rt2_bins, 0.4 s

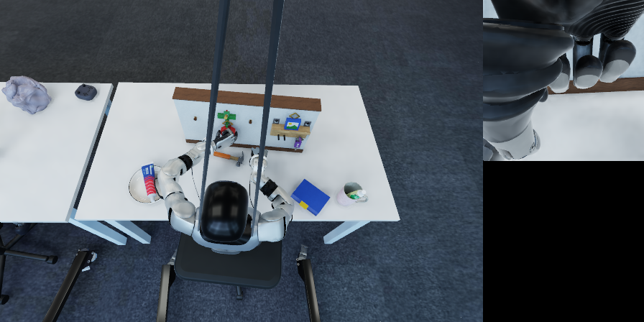R 359 -69 65, 4 48 -88, 100 -5 2, 37, tips -39 69 131, -37 119 130, -32 75 77, -47 78 73, -57 81 60. L 449 58 147, 93 6 -37, 6 -100 -2, 63, tips 8 61 135, 6 138 130, 14 81 76, 29 84 75, 42 84 66. Camera -196 -47 1057, 48 3 -88, 9 -100 2

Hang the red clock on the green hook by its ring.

0 128 128 128 128 128 128 146 128 128 128 128 128 128 128 128 128 128 128 128 128 128 128 128 128 120 128 128 128 193 128 128 128 128 128 128 128 128 128 128 128 128 128 128 128
